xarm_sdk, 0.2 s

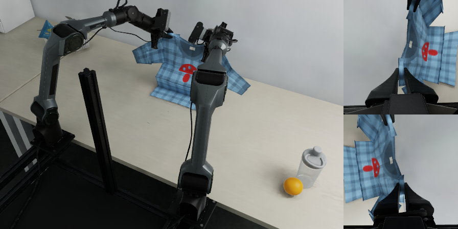R 540 -94 262, 67 41 -61, 72 -17 68, 12. L 535 92 260, 68 -41 -60, -72 -22 -66, 12. Camera -550 -531 955, 64 36 -67, 49 -87 0
right.set_servo_cartesian([539.6, -93.8, 262.0, 132.1, -24.0, 101.3])
right.set_gripper_position(98)
left.set_servo_cartesian([534.9, 92.4, 259.9, -132.5, -26.7, -98.7])
left.set_gripper_position(99)

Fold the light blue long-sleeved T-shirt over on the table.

right.set_servo_cartesian([574.9, -100.1, 297.9, 126.8, -22.6, 101.3])
right.set_gripper_position(0)
left.set_servo_cartesian([570.4, 95.8, 298.7, -126.2, -25.2, -99.5])
left.set_gripper_position(0)
